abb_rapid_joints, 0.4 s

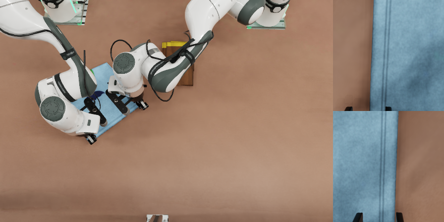R joints 11 41 10 -92 -9 132 -107, 646 -294 48, -3 1 -100, 76 65 -2, 36. L joints -52 77 4 -28 -3 104 -3, 505 -103 39, 1 0 -100, -75 -66 -1, 36. Camera 873 28 1040, -32 -1 -95, -2 100 0
T_ROB_R: MoveAbsJ [11.4,41.4,10.0,-92.3,-8.9,132.1,-106.7], vmax, fine, tool0;
T_ROB_R: g_MoveTo 36.4;
T_ROB_L: MoveAbsJ [-51.9,77.0,3.8,-27.9,-3.2,104.2,-2.9], vmax, fine, tool0;
T_ROB_L: g_MoveTo 35.9;

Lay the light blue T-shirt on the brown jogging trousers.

T_ROB_R: MoveAbsJ [12.5,44.7,9.0,-90.5,-10.0,135.0,-105.2], vmax, fine, tool0;
T_ROB_R: g_MoveTo 35.9;
T_ROB_L: MoveAbsJ [-52.1,78.8,3.7,-26.9,-3.2,105.2,-2.9], vmax, fine, tool0;
T_ROB_L: g_MoveTo 35.7;
